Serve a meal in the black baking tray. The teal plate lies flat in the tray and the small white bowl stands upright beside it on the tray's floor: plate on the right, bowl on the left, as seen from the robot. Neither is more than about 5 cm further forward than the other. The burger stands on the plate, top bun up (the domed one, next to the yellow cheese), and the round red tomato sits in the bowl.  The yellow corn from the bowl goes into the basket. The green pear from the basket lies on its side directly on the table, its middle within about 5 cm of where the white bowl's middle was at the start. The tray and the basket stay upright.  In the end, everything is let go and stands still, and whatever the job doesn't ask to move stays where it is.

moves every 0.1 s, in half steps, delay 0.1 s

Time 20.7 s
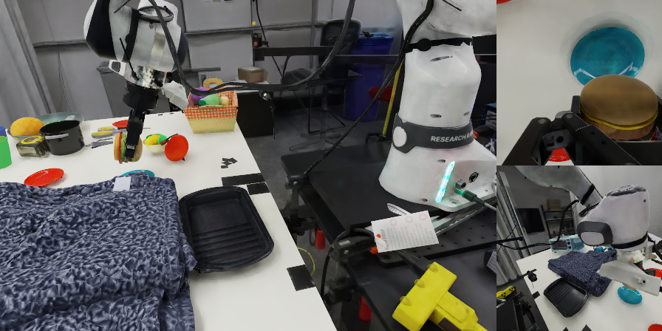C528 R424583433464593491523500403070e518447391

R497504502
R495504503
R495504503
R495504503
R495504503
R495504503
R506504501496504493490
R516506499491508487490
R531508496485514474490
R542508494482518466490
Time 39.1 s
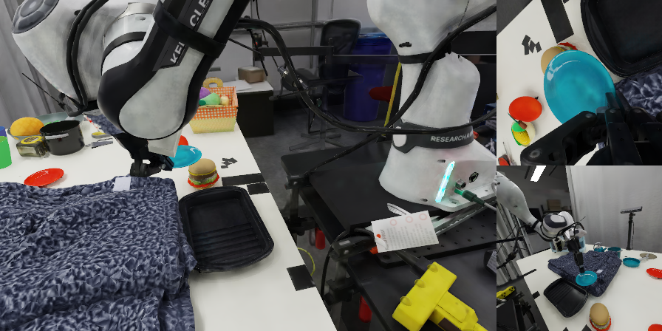C528 R460573391513582555480557420006e546449334

R596510460496470501494
R581510470496476501494
R578528472496478501494e561476498
R571544477497480502494
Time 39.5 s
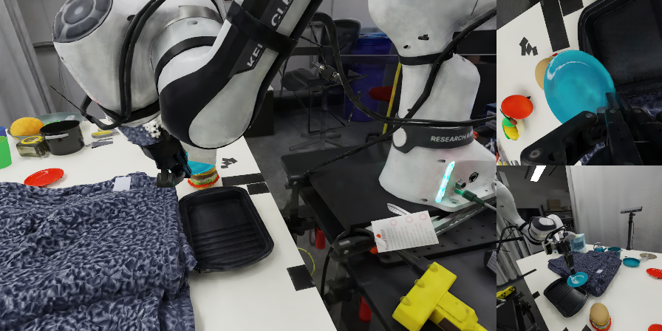C528 R470574384507582557491558419006e556446332

R571558477497480502494
R563572482497484502494
R551580490498488504494
R534578501498494504494
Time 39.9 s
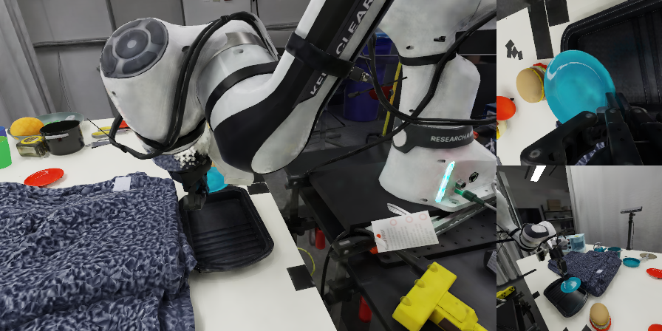C528 R478584379502582558500558418006e559447329

R521574513
R511566519
R504558521
R499546520499502506494
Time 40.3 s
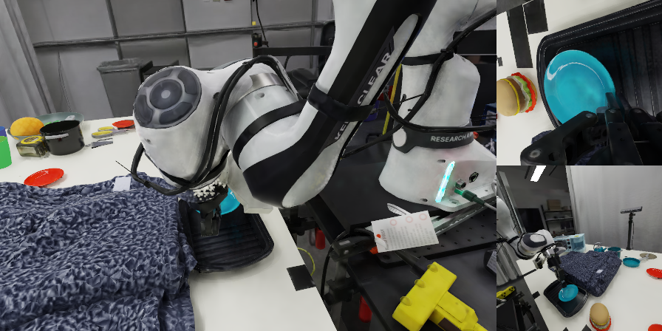C528 R481593378501582558502558418006e556451326

R497534517499500506494
R496524515499502506494
R496516515497502507494
R497508514497502507494
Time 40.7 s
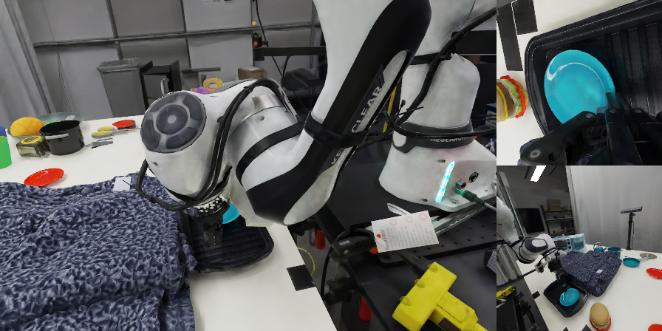C528 R481599378501581558503558419006e553455324

R498504516497502507494
R498502516497502507494
R500500514496502505494
R501500516498504504516
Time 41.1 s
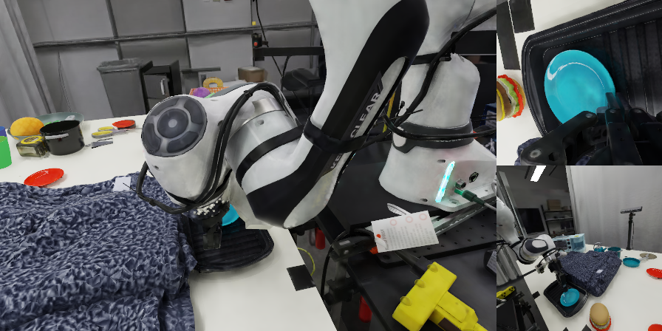C528 R480599378500582558502558418006e553456324

R504500517498502504516
R504500514499500503515
R504498509500498500507
R503498505
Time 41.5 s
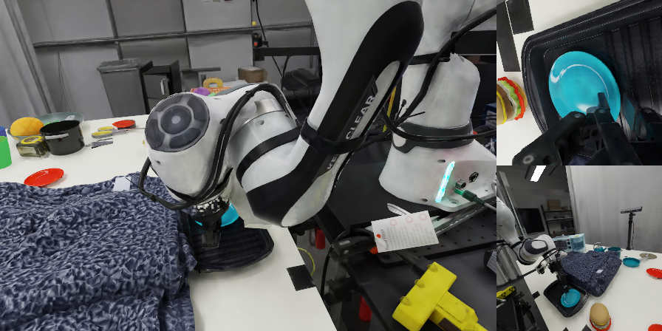C528 R481600380499582557500557418022e552456324

hold
R499496498
R499496498
R499496498
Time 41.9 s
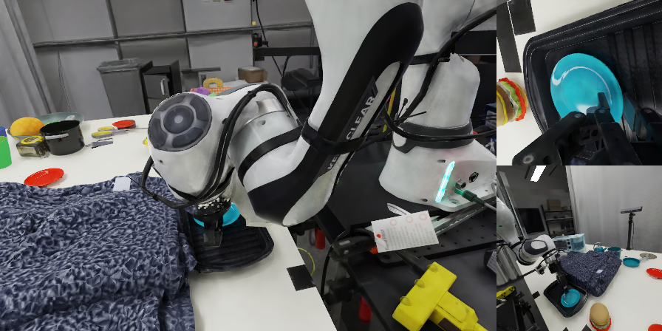C528 R481600380500582557501557418022e552456324

hold
hold
R501484487
R503472479
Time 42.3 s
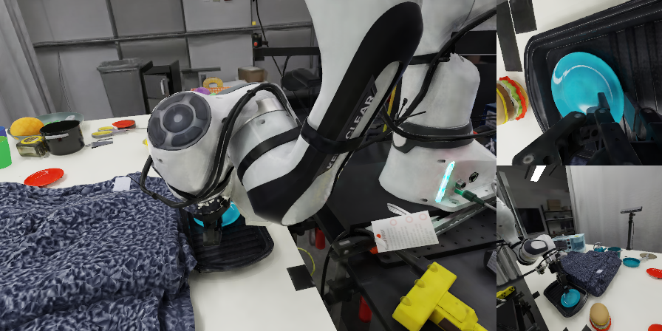C528 R480599380499582557501557418022e553456324

R503458472500502500540
R511450469499504498540
R515428466498504497540
R517410464498504497540
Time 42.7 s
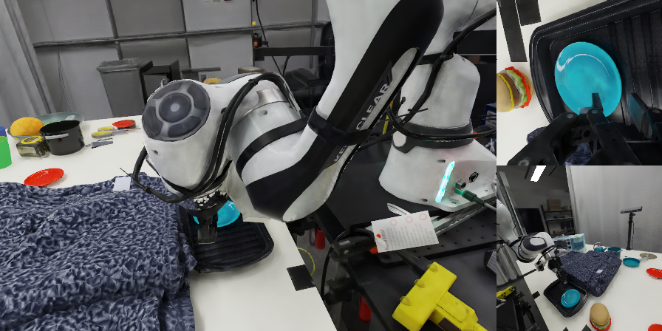C528 R478593377497581558501558419041e559453324

R520410469497504495540e563436537
R523418473497504495538e556440540
R523448484498504494529
R520472494500502493521
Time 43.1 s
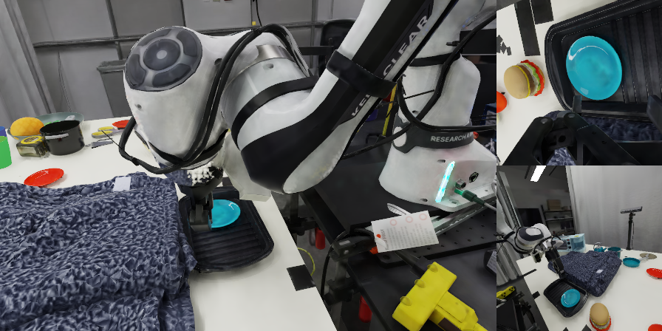C528 R478582373496582557500557418071e566448326

R517488501500502493512
R513494506501502494500
R511494505
R509494503
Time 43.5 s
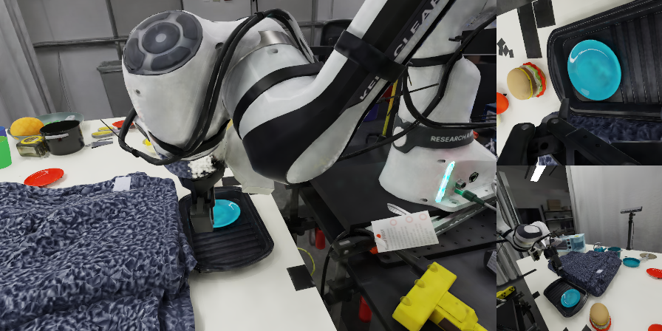C528 R480580372498582557500557418088e568446327

R507496500
R505496497
R502498496
hold
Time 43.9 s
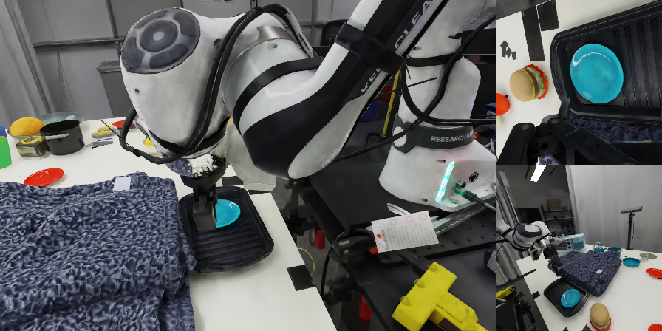C528 R481579372499582557501557418088e568445329

hold
hold
R498502504
R498502504
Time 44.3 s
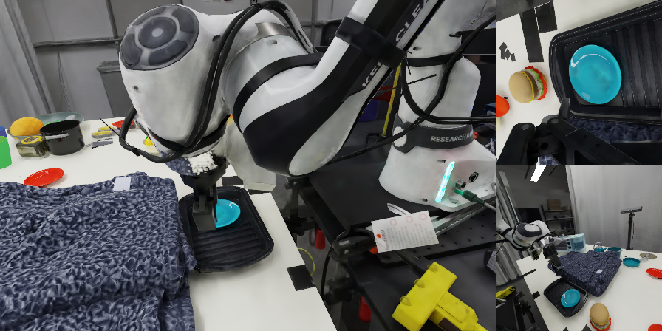C528 R481579372499582557500557418088e568444329

hold
hold
hold
hold
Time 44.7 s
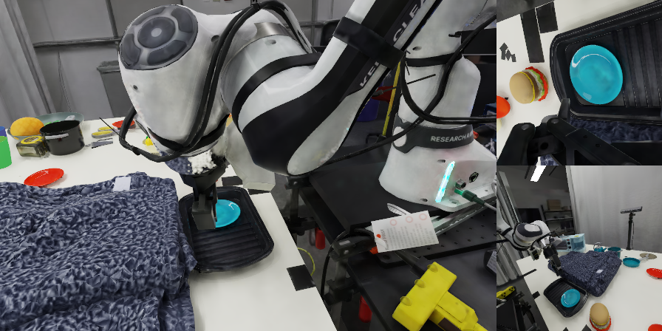C528 R481579372500582557500557418088e567444330

hold
R498504504500502500500e496504498
R492506517495514503500e481500503
R487508538487530506500e458496513
R478512558478550510500e434492527
R471514575468568514500e413486546
R462512588461584521500e397480566
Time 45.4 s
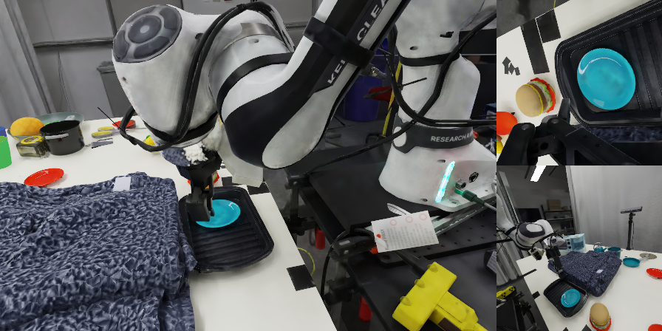C528 R480580381507585552482552417088e560444332

R456510599457594526500e392472587
R454504608455600530500e395468606
R454498615454604536500e406466618
R454492618458602538500e421466623
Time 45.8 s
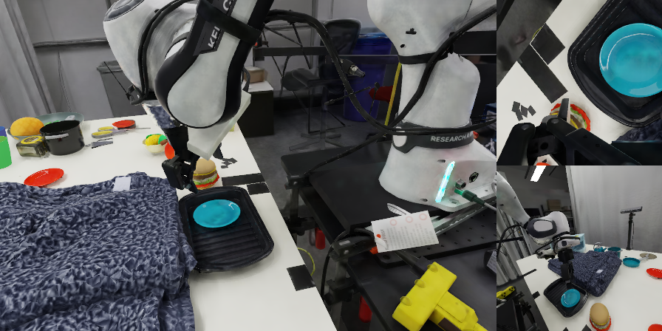C528 R476581398517593533443536426088e547442341

R456488618462598540500e438468623
R462484612468590538500e454472615
R467482599473578535500e470476599
R473484578480564531500e483480579
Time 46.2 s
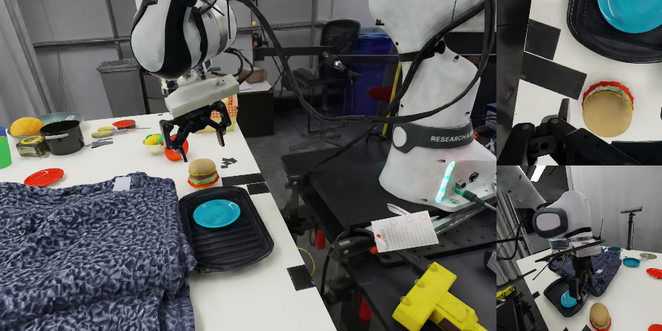C528 R472579422509599507407511464088e536438358

R475488548487544523500e492486553
R479494519493526514500e497492528
R480498499497512509500
R482500488500506507500
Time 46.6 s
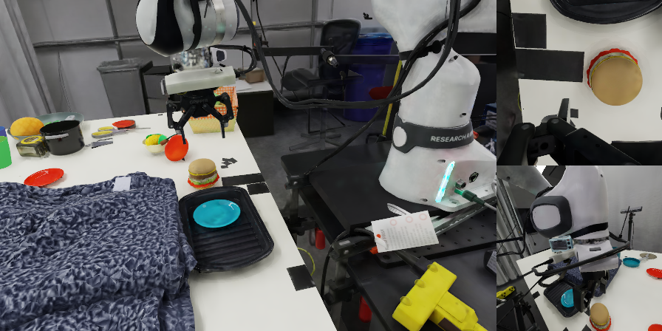C528 R471578429503600500402503481088e534436367

R485502488500504507500
R487502494502502506500
R488500496502502506500
R492500498
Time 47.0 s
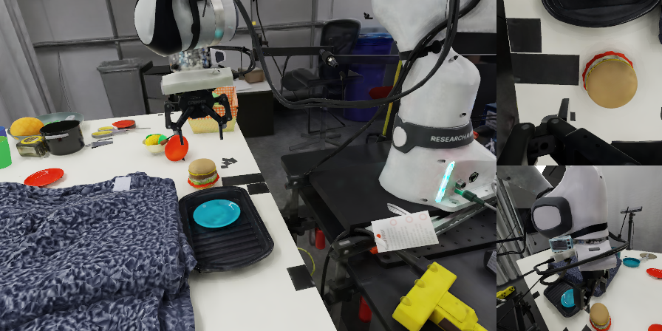C528 R470578428502600500402502482088e534436367

R494500499
hold
hold
hold
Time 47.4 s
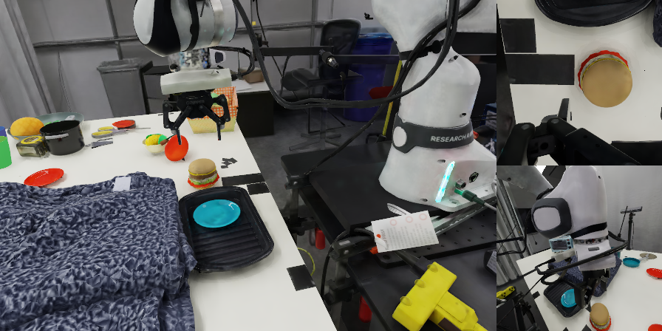C528 R469578428500600500401500483088e534436367

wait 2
R504500502
R504500502
R504500502
R503522501
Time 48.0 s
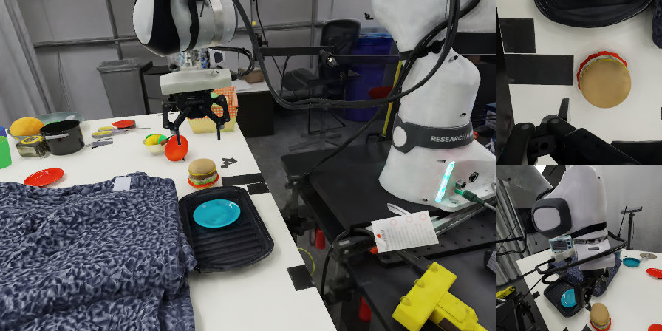C528 R469578428500600500402500482088e534437366

R500542500
R498560501
R499572506
R498576511
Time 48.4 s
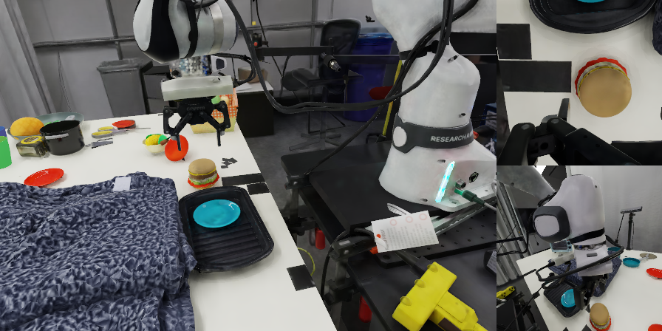C528 R469583426499600499402499482088e531439366

R494576513
R491572516
R488568515
R488558515
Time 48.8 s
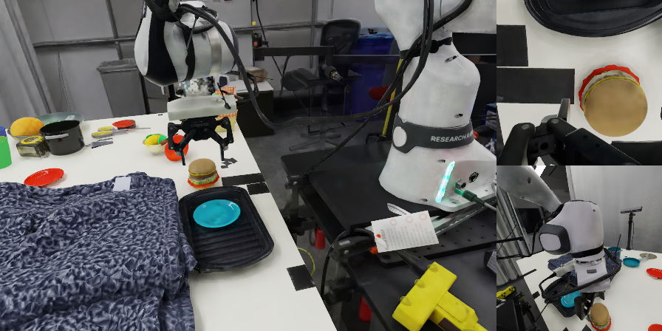C528 R470591426500600500402499482088e526443366

R489548512
R488536511
R489528509
R488520508
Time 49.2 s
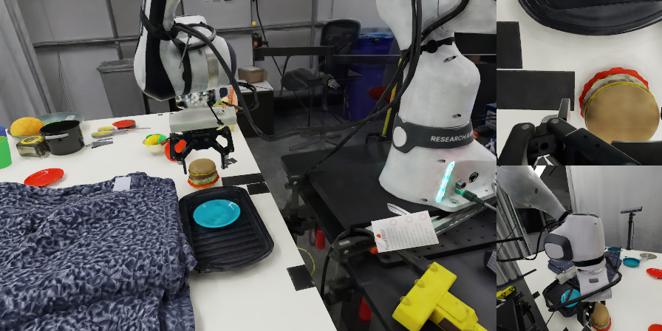C528 R470597426500600500402500482088e522448366

R490516507
R490512507
R491512508
R491512508
R493512507
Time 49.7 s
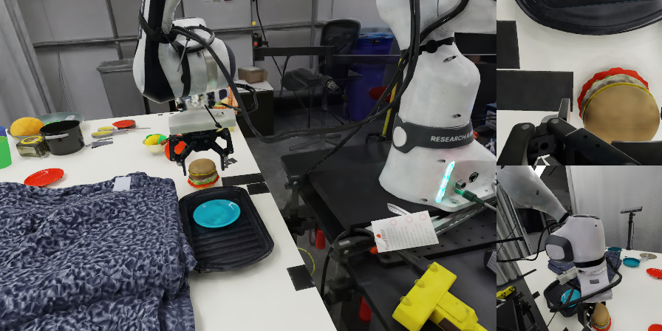C528 R469598427500600500402500482088e521449366

R493512507499500498460
R496508505499500498460
R498506501500500500460
R499502498500500500460
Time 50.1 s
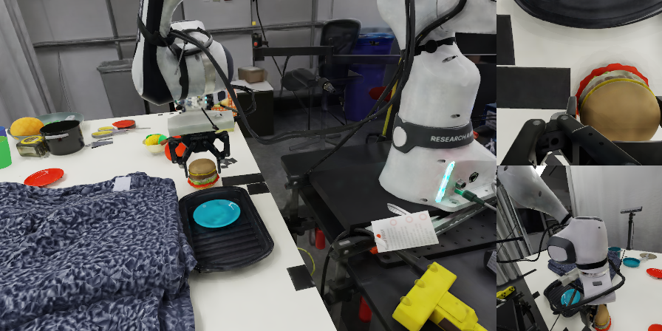C528 R468599428500600501402500482070e520449366

R502502496497500499460
R502502496499500498460
R502502496499500498460
R502502496
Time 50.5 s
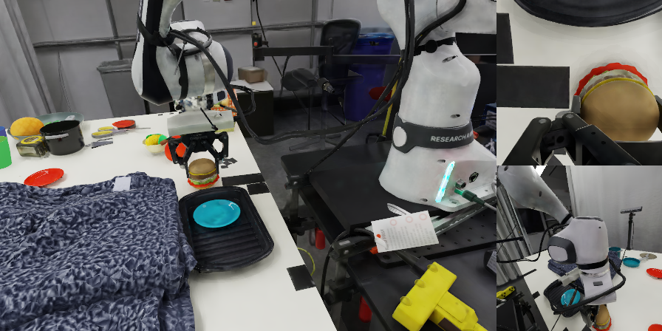C528 R468599428500600500402500482069e520449366

R502502496
R502502496
R502502496
R502472496
R502444496
R502418496
R501398494
R504414488
R512440482495504503490
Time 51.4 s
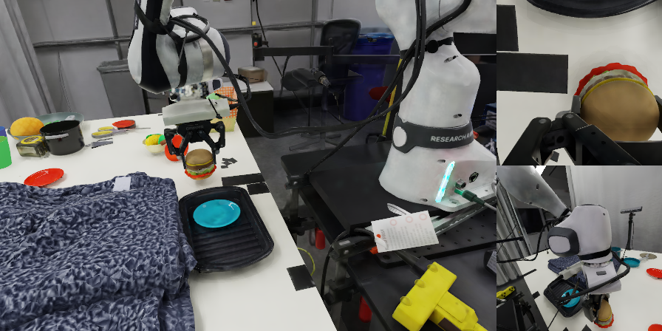C528 R466590430501600502402502480069e523447365

R519464482494504502490
R523478487
R521482491
R516482492
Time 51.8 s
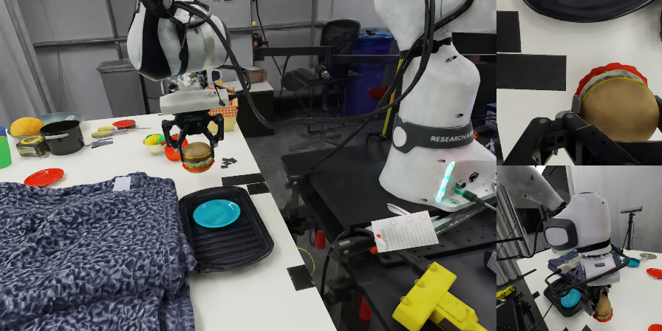C528 R467588429501600501402501481069e526443365

R512482489
R506484491
R503488493
R501494497
